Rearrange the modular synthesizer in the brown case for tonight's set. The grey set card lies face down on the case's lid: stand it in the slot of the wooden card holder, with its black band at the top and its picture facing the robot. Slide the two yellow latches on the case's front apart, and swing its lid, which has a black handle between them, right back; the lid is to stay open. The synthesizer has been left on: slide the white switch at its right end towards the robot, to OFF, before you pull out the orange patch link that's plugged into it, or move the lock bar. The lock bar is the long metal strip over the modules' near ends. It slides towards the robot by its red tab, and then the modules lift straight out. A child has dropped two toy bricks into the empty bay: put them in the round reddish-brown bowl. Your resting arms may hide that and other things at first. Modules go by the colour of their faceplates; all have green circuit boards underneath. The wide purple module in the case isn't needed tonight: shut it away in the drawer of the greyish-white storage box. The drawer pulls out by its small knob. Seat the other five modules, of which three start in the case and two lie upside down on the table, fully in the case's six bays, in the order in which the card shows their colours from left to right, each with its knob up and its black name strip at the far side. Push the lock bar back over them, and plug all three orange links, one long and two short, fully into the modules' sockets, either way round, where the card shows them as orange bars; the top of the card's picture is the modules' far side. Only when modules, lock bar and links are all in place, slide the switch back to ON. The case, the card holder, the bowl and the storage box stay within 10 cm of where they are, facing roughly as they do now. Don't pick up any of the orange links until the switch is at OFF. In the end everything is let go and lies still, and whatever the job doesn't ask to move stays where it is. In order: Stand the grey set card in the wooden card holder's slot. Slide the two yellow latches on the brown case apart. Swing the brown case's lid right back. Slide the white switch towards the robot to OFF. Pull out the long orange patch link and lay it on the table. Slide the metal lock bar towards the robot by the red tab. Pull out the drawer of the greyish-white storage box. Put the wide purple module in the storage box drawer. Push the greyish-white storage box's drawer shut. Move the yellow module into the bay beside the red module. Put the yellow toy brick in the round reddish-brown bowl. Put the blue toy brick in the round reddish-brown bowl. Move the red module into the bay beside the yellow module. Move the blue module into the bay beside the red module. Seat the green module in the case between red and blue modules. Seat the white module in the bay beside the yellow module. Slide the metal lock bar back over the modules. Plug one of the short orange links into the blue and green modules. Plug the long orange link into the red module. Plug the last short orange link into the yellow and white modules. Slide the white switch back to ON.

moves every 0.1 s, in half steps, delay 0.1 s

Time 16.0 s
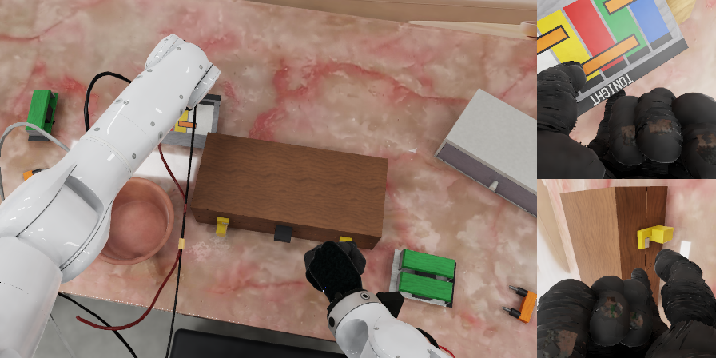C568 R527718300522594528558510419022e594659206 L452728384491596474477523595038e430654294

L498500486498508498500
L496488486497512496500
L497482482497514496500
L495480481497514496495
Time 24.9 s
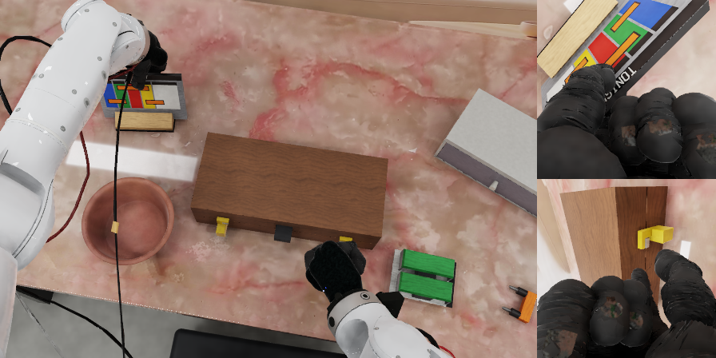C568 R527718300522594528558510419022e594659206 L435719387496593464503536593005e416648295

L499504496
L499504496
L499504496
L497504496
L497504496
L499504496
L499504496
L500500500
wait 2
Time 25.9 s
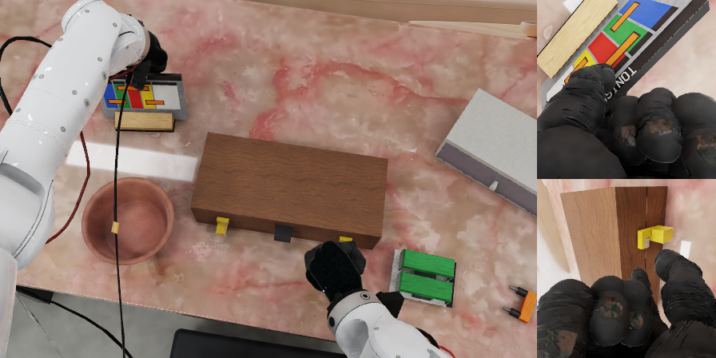C568 R527718300522594528558510419022e594659206 L436719387496593464503536593005e416648295

hold
hold
L500500500500500500514
L500500500500500500514
L500498500500500500522
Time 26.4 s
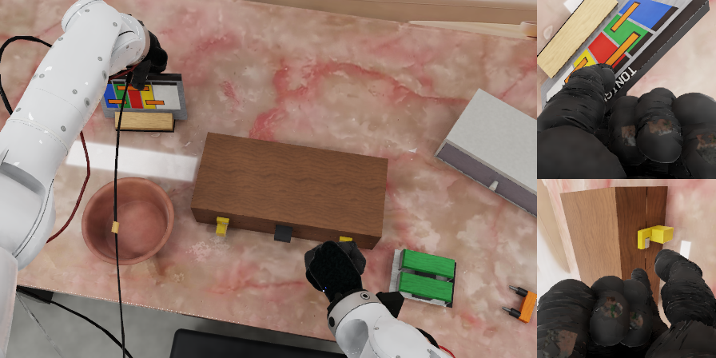C568 R527718300522594528558510419022e594659206 L435719387496593464503536593008e416648295

L503494504502500500517
L503476510502500500508
L500458516
L502440524
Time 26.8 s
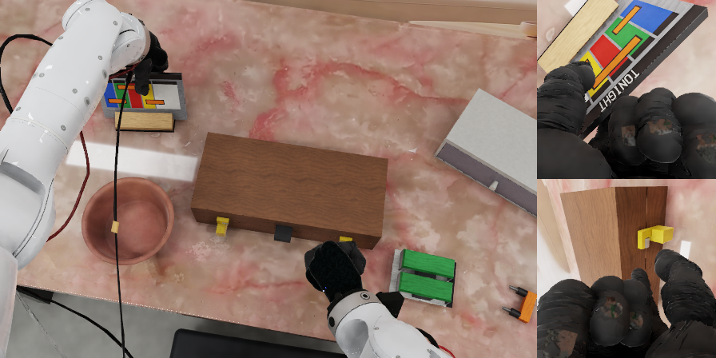C568 R527718300522594528558510419022e594659206 L435716387495593463503537593028e415648295

L504432524
L520424485510510499500
L535418450516522500500
L539432423518528501500
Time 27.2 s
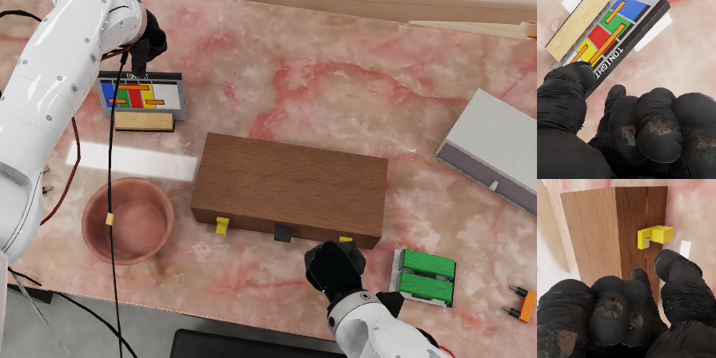C568 R527718300522594528558510419022e594659206 L439702384493595468509532594028e409647292

L542442415518528501500
L550460400520532501500
L556474389525536502500
L559490378525540502496
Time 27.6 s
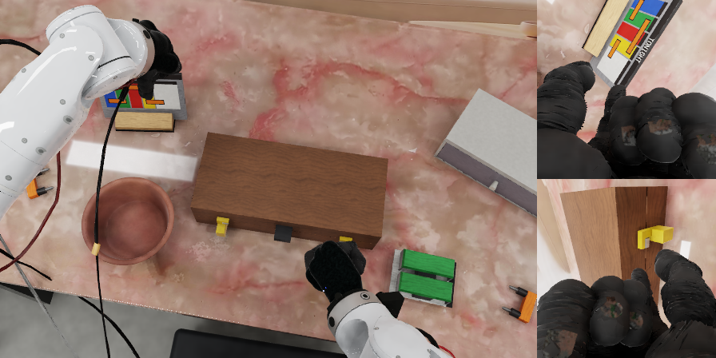C568 R527718300522594528558510419022e594659206 L448693365486598485530518594028e394652279

L562498374523540503500
L562504372523540503500
L564504371522540501500
L560518374521540503500
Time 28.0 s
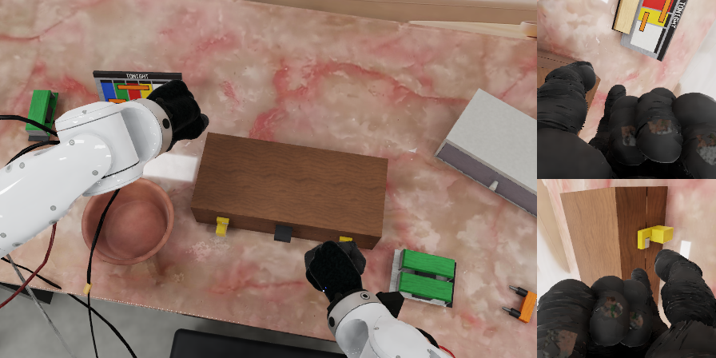C568 R527718300522594528558510419022e594659206 L460692341483598508554502584027e382652266

L557530378521540503500
L547546396514532502500
L539556411508522501500
L532572427506518499500
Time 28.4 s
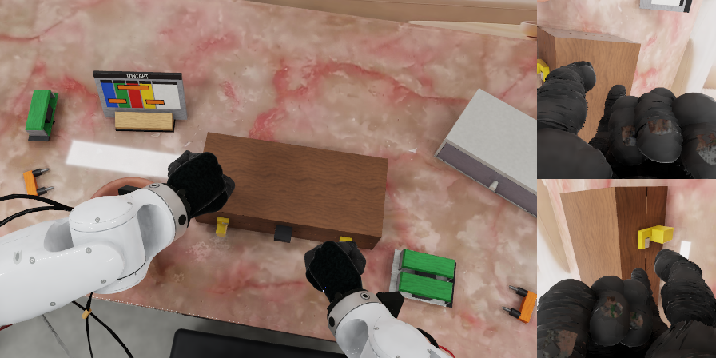C568 R527718300522594528558510419022e594659206 L470699322484595526572493570027e377652257

L531584433506518499500
L527590437506518501496
L529590437506518501500
L516556459502510502500
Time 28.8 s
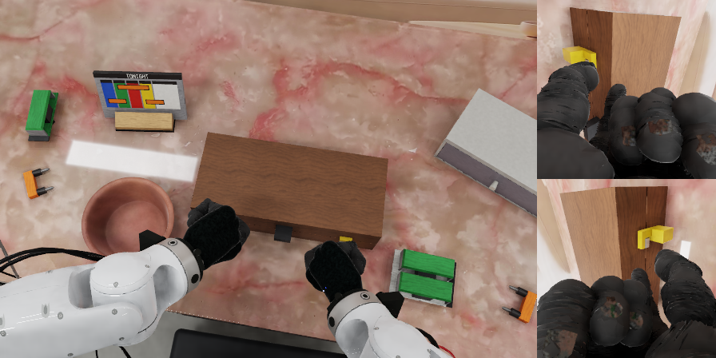C568 R527718300522594528558510419022e594659206 L475714312488593534579489560023e378655252

L505522481
hold
L500496502
L500496502
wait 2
R501522506 L503518510
R504544514 L505540518
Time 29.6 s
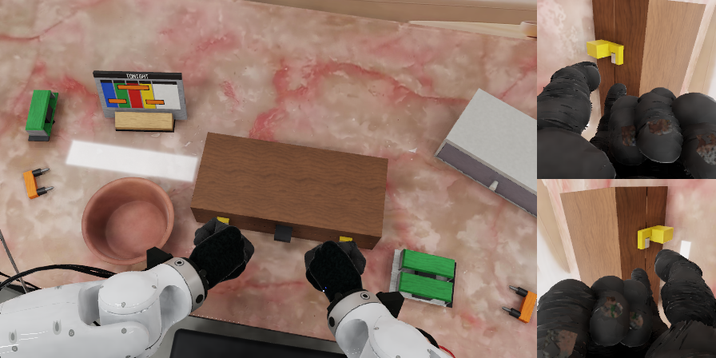C568 R527719300522594528558510419022e594660206 L477719308488593534581489558022e379657251

R505556518 L503552520
R505556518 L503554518
R504550516 L500550516
R504544512 L498544512
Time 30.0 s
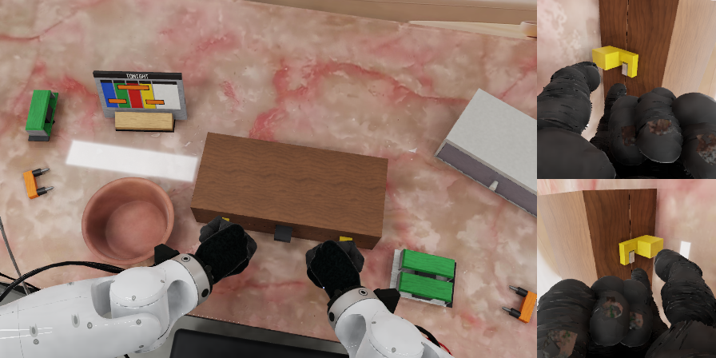C568 R528730304522594528558510419022e591663207 L477730312488593534581489558022e383660251

R501524508 L499526506
R510510501 L490510503
R518502499 L482504505
R528502498 L475504506
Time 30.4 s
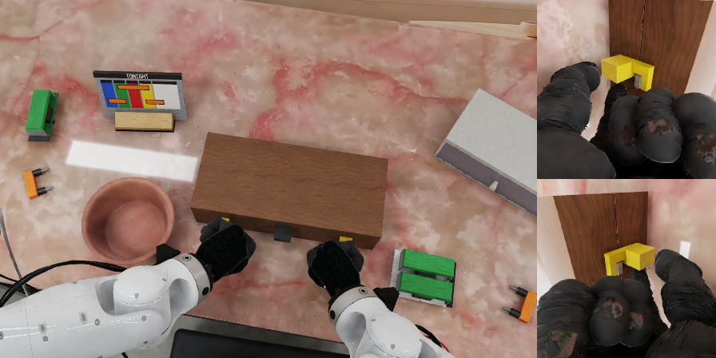C568 R530733305522594528558511419022e591663208 L476733313488593534581489558022e383661251

R526502496 L475502506
R519502495 L479502505
R510500497 L488502502
R510500497 L490500501
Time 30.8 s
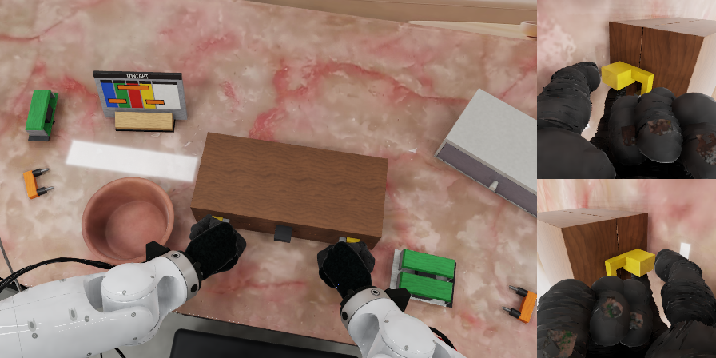C568 R534734304522593528558510419022e593661207 L472733314488593534581489558022e381658251

R514500498 L486500502
R516500498 L484502504
R516500498 L484502504
R510500499 L488502502
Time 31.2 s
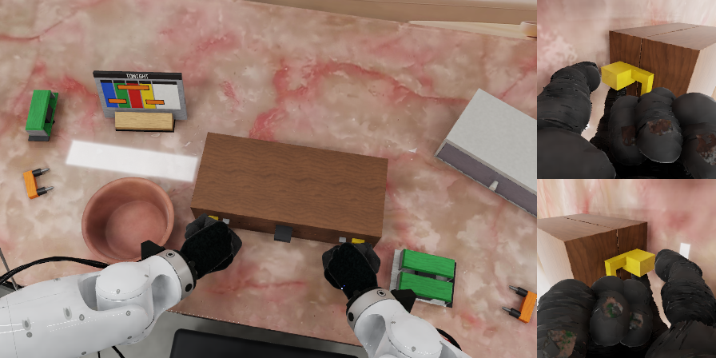C568 R536734304522594528558511419022e594660207 L470733314488593534581489558022e380657251

R508502499 L494502501
R508502499 L494502501
R508502501 L494502501
R508502501 L494502501
R508502499 L494502501
R508502499 L494502503
R508502501 L494502503
R501494494 L499494492
R494484487 L504484483
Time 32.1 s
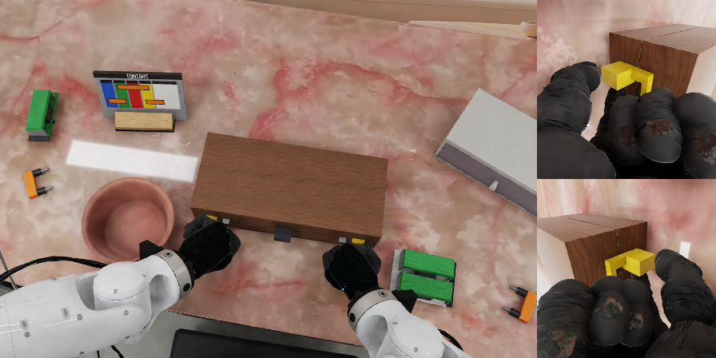C568 R536733303521594528558511419022e595659207 L470733314489593534581489558022e379656251

R489444477 L498444476
R483410470 L496406470
R459416484507478495509 L477398495504490487500
R437440497514456488509 L460408518509478476500
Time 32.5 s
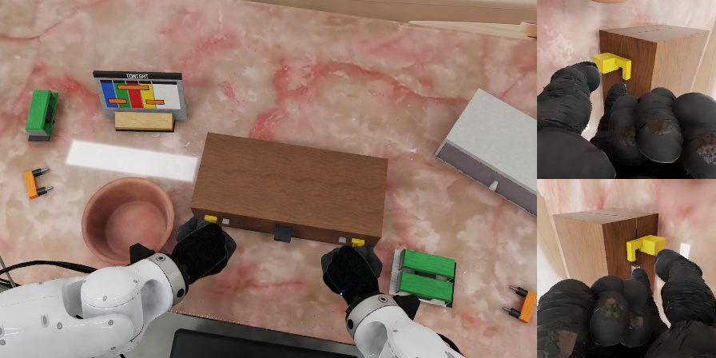C568 R533721300522593529560510421023e598655206 L468720310488593534579488560022e374650250

R426464507516450484512 L444418531509474476506
R423472513516450484509 L444418531509474476506
R419490514514452486512 L446428542511474476505
R421504516516452485510 L449442550511476476500
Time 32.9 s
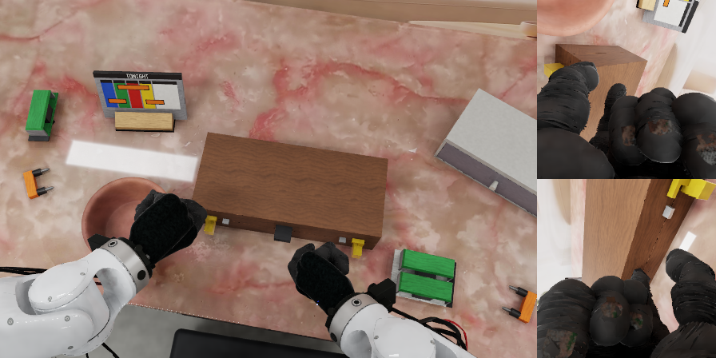C568 R516714301519585549587508452038e598656212 L455702318499592539560469574025e367636248

R421520514516452484513 L445458569511474478505
R421526516516452484510 L446468583511474478500
R451516511507472493500 L448482599513474476505
R485504508502492498500 L449490609513474476500
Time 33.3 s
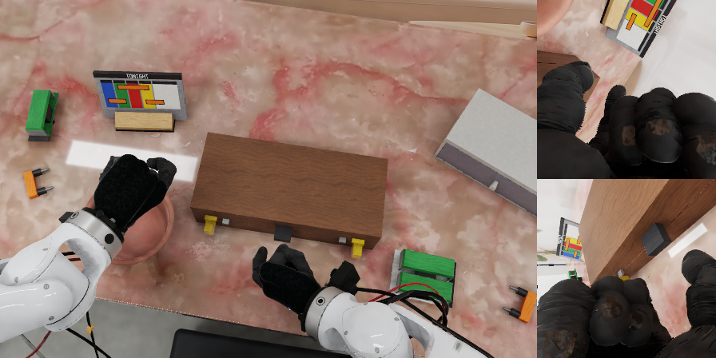C568 R503718303511579560598503479051e595660219 L446696331506589545541457581030e365632249

L450496611511472476505
L452494612513472476500
L474494569508484487500
L493496523504494497500
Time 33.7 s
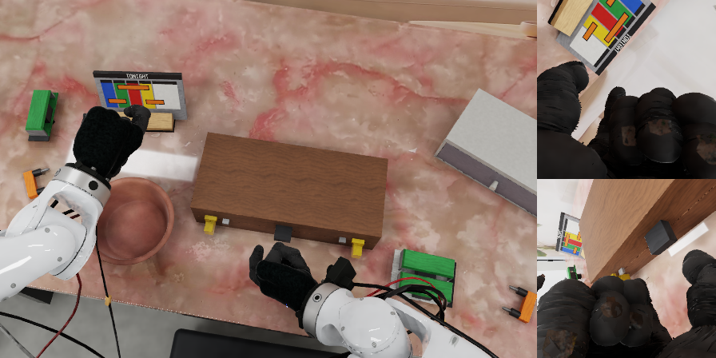C568 R502718303510579561598502481051e595661221 L435695353511584553517446583035e369640250

L503498504
hold
hold
L504498499
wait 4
R500512514
R502522526
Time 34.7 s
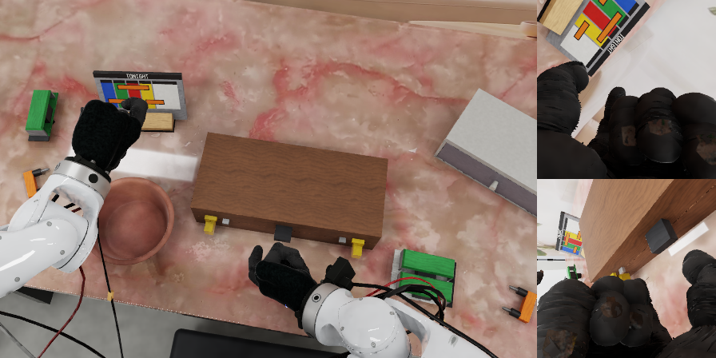C568 R502719304510579561598502482051e594661221 L435695354510584553516446582035e369641251

R504518526
R503514522
R503512520
R503510518
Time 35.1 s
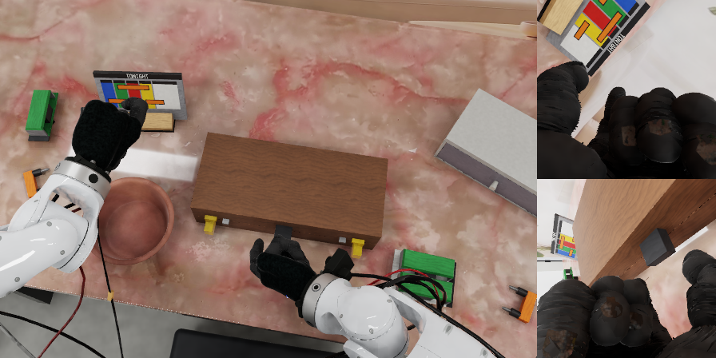C568 R502723308510579561598502482051e593663223 L436695354510584553516446582035e369641251

R502508516
R502508514
R502506512
R502506512500502502480
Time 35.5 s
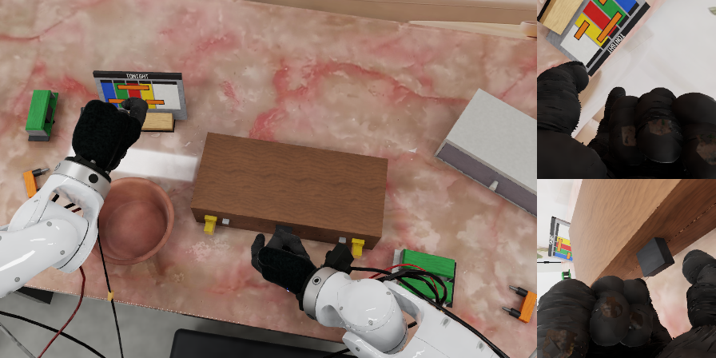C568 R503725311510579561598502482051e592663225 L436695354510584553516446582035e369641251

R501504510500502502480
R501502506500502500478
R499498506500500502486
R497494505502500502493
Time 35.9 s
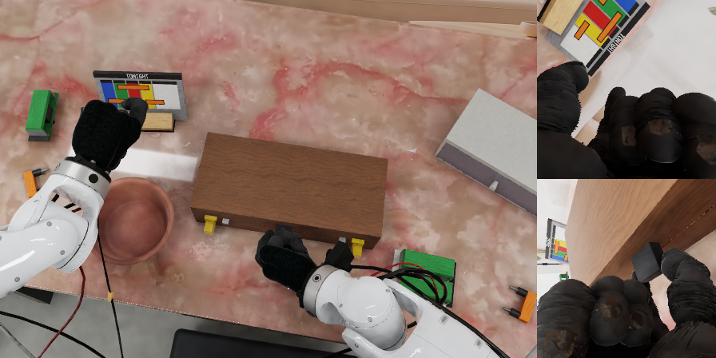C568 R503726311510579560598502481028e591664225 L436695354510584553516446582035e369641251

R499494504502500502493
R499494504502500502493
R499494504
R499494504
R499494504
R499494504
R499494504
R499494504
R499494504
R499494504
R499482506498500502490
R499470506496500503490
R500452512494500503490
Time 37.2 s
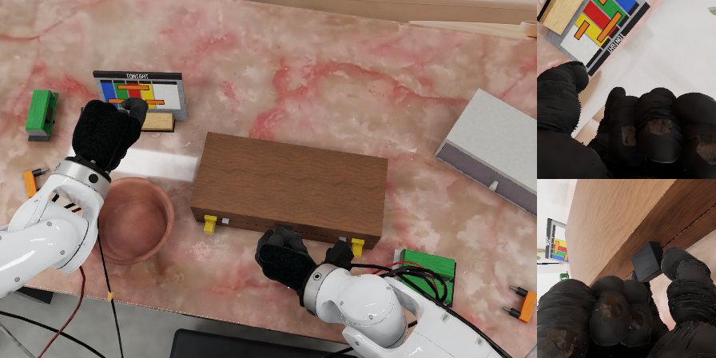C568 R503725312510581558598502481028e591663226 L436695354510584553516446582035e369641251

R502440516490500503490
R504430526488500504490
R505424532488500502504
R506422544488500502500
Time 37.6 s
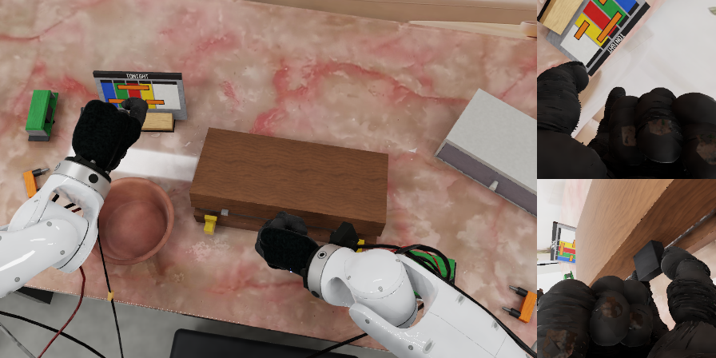C568 R503715314508586550598502481027e593662229 L436695354510584553516446582035e369641251

R508422551488500504500
R509424561488502504500
R512428569488502504500
R513436577488502504500
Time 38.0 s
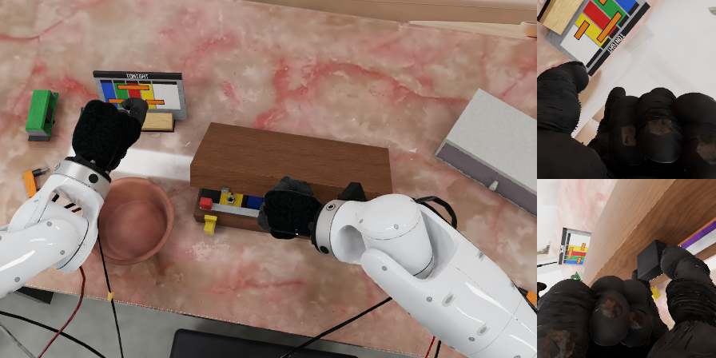C568 R504702322506592538598501482026e592660238 L436695354510584553516446582035e369641251

R516442581488502502500e493468578
R516454583488504502500e496456581
R518462580488502500500
R514478555492502499500
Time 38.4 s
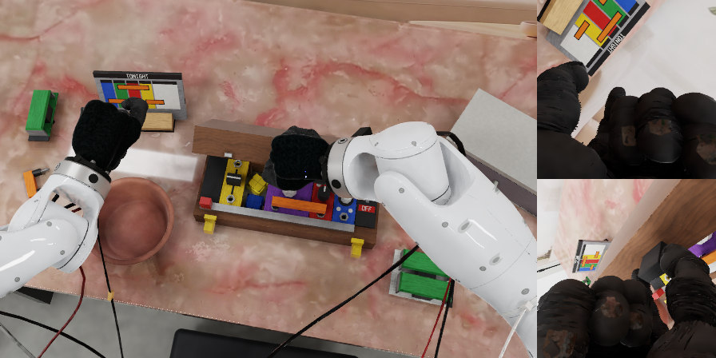C568 R507691337503596527598502481025e589654253 L436695354510584553516446582035e369641251

R514486555492502499500
R516488564488502502500e491446562
R514492553492502499500e500444553
R514498553492500497500
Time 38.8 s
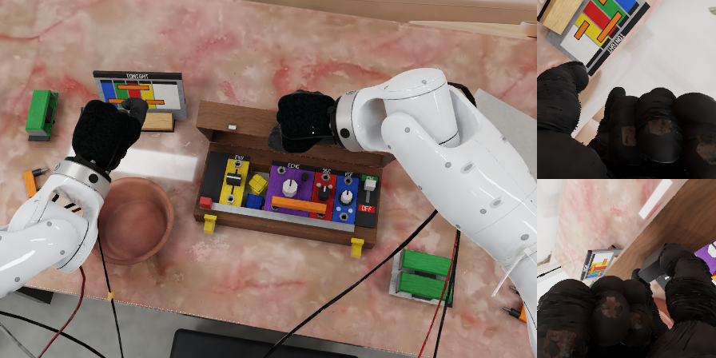C568 R508688346501598521598503480025e587648263 L436695354510584553516446582035e369641251

R515500558488500500500
R513502547490502499500
R511506537492502497500e487454536
R511508537492502499500e487448536
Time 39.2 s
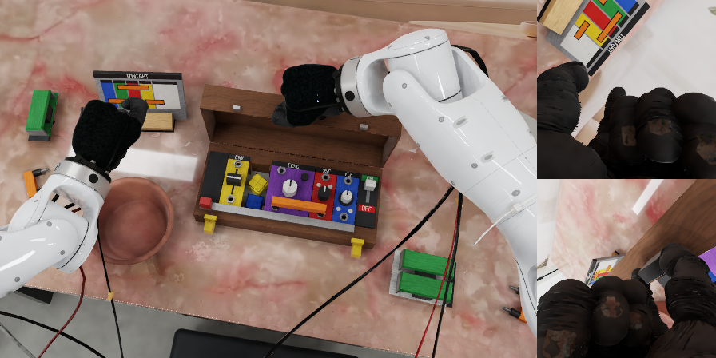C568 R510688356500599512598503480024e582640272 L436695354510584553516446582035e369641251

R511510535493500497500
R510508529
R509508517
R508508513496502499500e492476515
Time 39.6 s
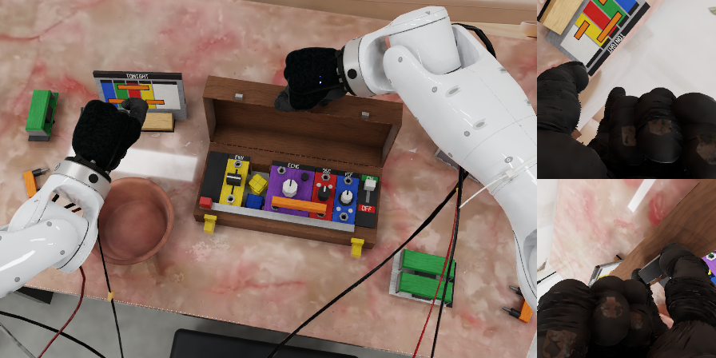C568 R511688361500600510598502481024e579634277 L436695354510584553516446582035e369641251

R508508513e490470518
R508510515495500497500
R508510515
R508510515
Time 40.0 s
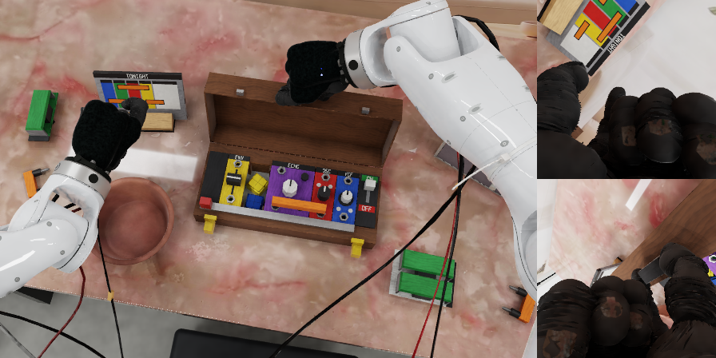C568 R511689365500600507598501480024e577630280 L436695354510584553516446582035e369641251

R508510511498500498500
R507508507e491484509
R505506503e497486505
R506506499
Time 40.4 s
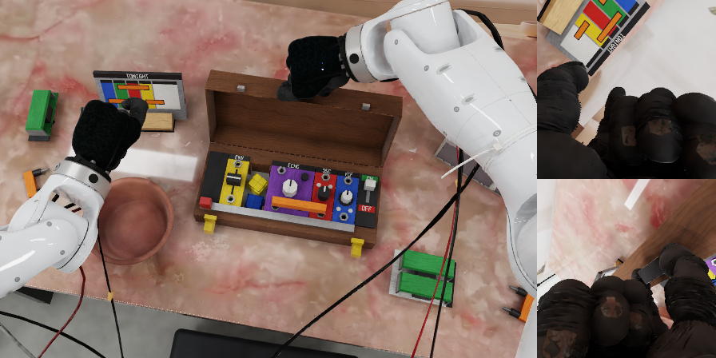C568 R511689366499600506598502481024e575628282 L436695354510584553516446582035e369641251

R506506499
R504506499
R504506499
R504506499
R504504499
R504504499498502498515
R504504499498502498515
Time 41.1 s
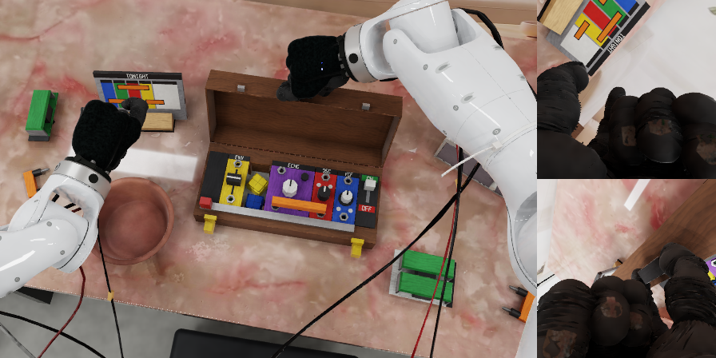C568 R512690366500600506598501480026e575627282 L436695354510584553516446582035e369641251

R502504498500500500506
R496498499
R498496498
hold
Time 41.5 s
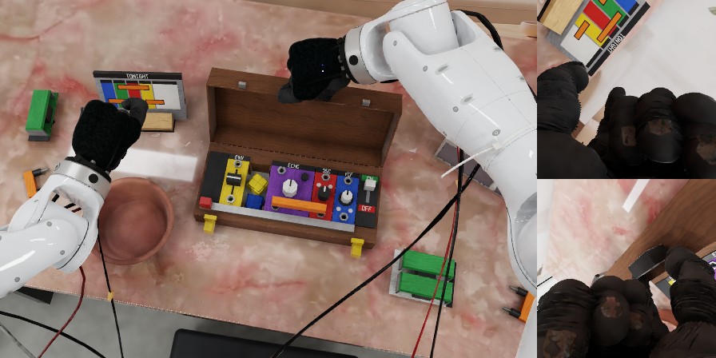C568 R512691366501600505598500480031e575628282 L436695354510584553516446582035e369641251

R498494500500500502513
R498492500500500500513
R499472494500500500506
R499452490
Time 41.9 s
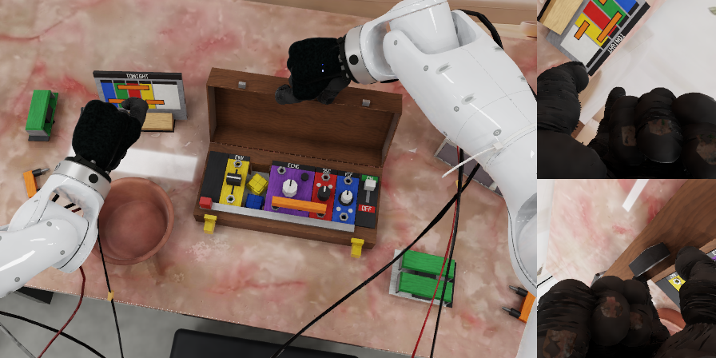C568 R512689365501600504598500480043e576626281 L436695354510584553516446582035e369641251

R497444478e535466489
R495448464e544464481
R504474475
R505492491
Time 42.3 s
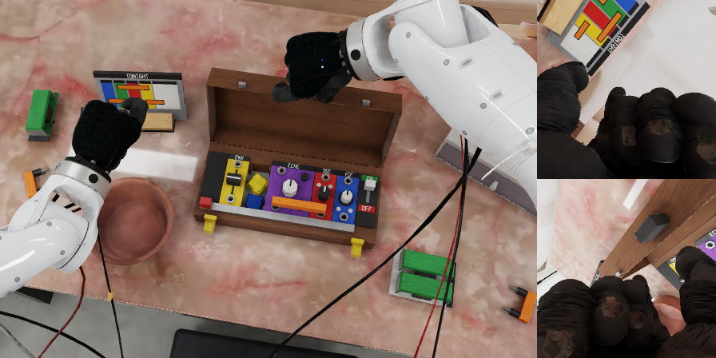C568 R511680360500600505598501480043e581623279 L436695354510584553516446582035e369641251

hold
hold
hold
R522500485496530499500
R544498469492558497500
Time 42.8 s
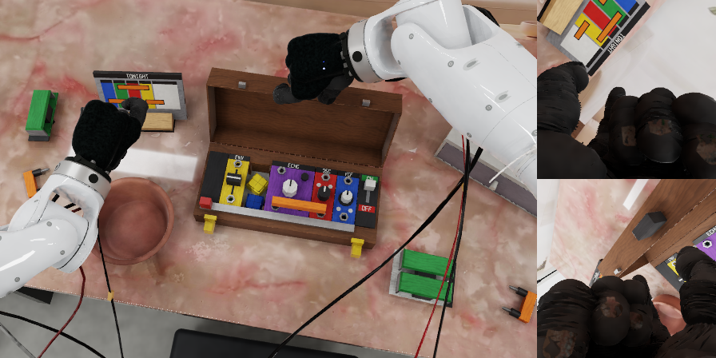C568 R512680360501600504596500473043e585623276 L436695354510584553516446582035e369641251

R558500453489570496500e571514435
R563502448487576496500e566506438
R561512447487576494495e549508448
R550520452487570496495
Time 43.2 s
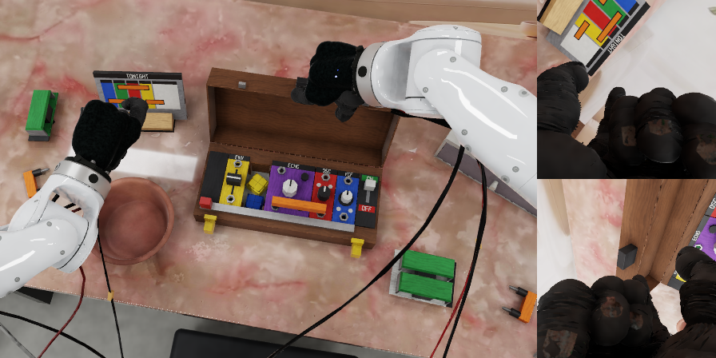C568 R524680352504600495569494428043e595626267 L436695354510584553516446582035e369641251

R546550453490566498500
R554576452490566498500
R555604447485566496500
R549614450487566496500
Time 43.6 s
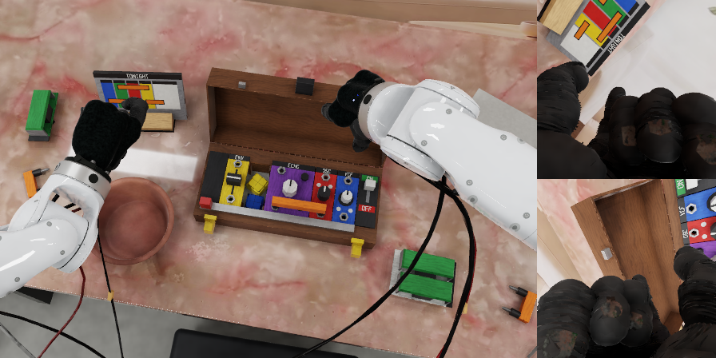C568 R536693344502599487525487404041e598631261 L436695354510584553516446582035e369641251

R543618451487566496495
R541618451486564498495
R522572470490536499500e483542494
R502528488496508499500e491522495
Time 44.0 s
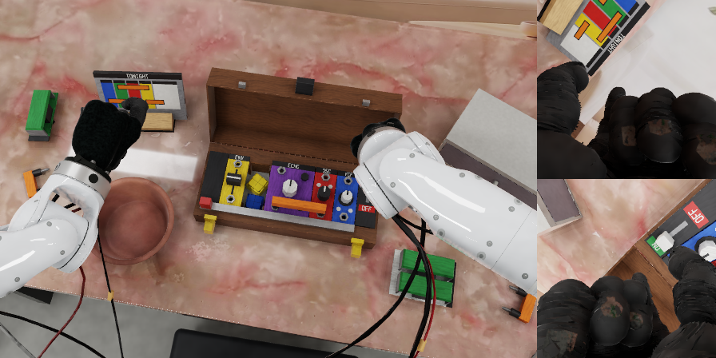C568 R544711337497598480486480403035e596638260 L436695354510584553516446582035e369641251

R494502501
hold
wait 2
R498518500
R500536500
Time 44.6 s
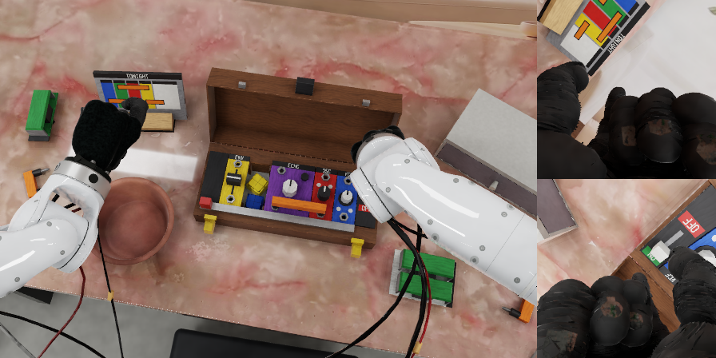C568 R544714337497598480484480403035e594642259 L436695354510584553516446582035e369641251

R501548496
R501550494
R499532494
R498516484
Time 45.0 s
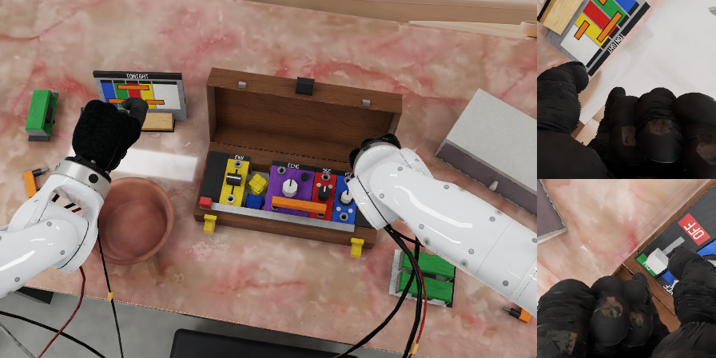C568 R544722336497598480484479403035e593644259 L436695354510584553516446582035e369641251

R495506479
R496508472
R498506474
R498506476
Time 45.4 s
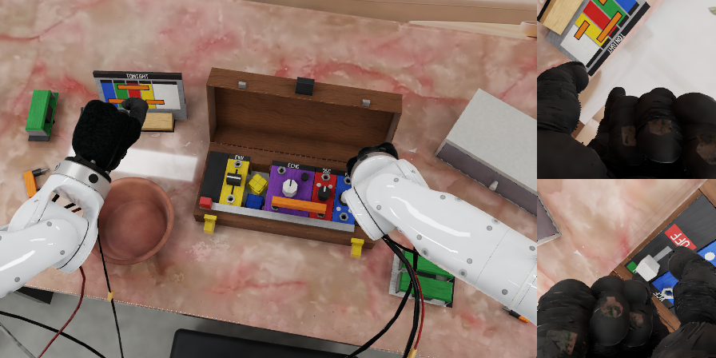C568 R543723333497598480484480403035e594645258 L436695354510584553516446582035e369641251

R500506484
R500506486
R500504484
R499504482
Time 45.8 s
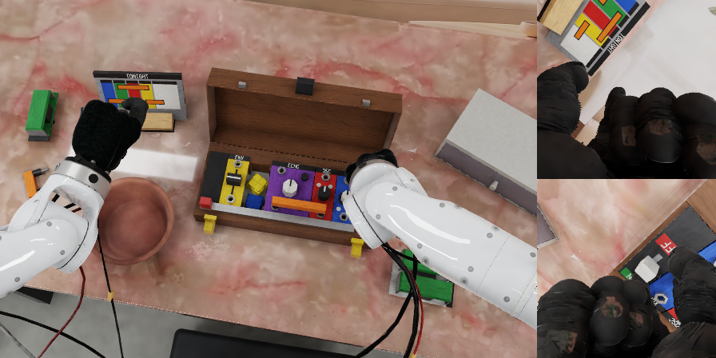C568 R543723330497598480484480403035e595645256 L436695354510584553516446582035e369641251

R499506480
R502504486
R503504492
R501504494
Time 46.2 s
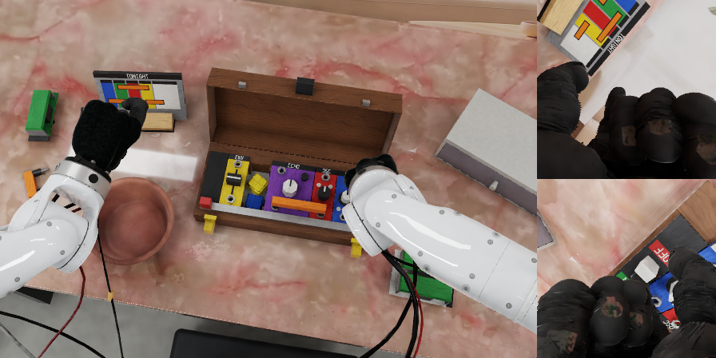C568 R542723328497598480484480403035e595645256 L436695354510584553516446582035e370643251

R501504494
R501504494
R501504494
R501504494
R501504494
R503498504 L552510482490500501500
R504490512 L602520463478500503500
R508464511 L634520452474502500500
R508436511 L633516456476500500500
